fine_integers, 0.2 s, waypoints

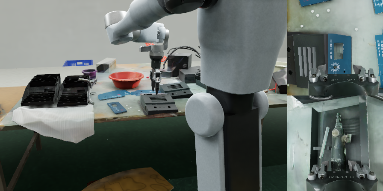R 480 -483 25, 28 32 -91, -14 -92 -37, 48. L 509 -22 56, -6 7 -100, 96 -28 -8, 69. Camera -522 625 449, 82 -46 -32, -49 -87 0
48003,-48251,2470,-27473,2695,-3535,4813,50872,-2184,5608,-24416,-18239,20,6894

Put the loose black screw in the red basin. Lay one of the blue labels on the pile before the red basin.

47458,-48823,3968,-27506,2700,-3465,4828,50915,-2133,6308,-24425,-18219,-1,6761
